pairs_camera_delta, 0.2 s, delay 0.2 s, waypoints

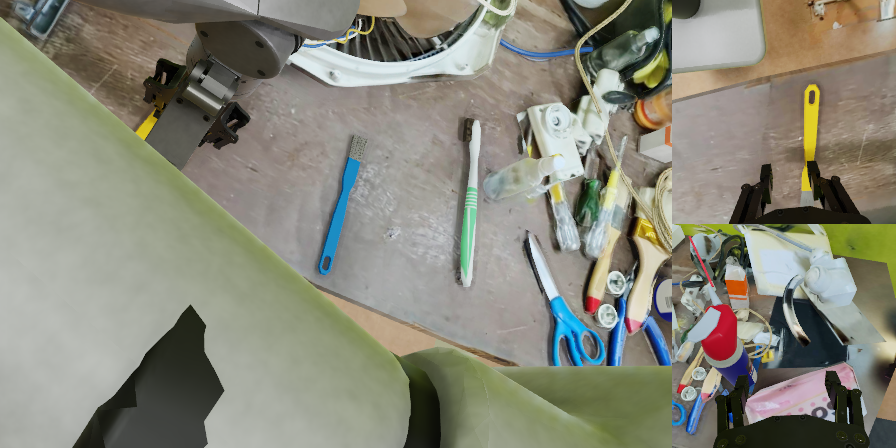R 555 136 746, -16 -71 69, 92 13 36, 72. L -139 -92 697, -39 17 90, -81 -54 -25, 34. Camera 707, 38 -17 -91

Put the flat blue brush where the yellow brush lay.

L: position x=+90 y=+34 z=+17 rotation rx=+2.9 ry=-0.1 rz=-5.9 grip=+1
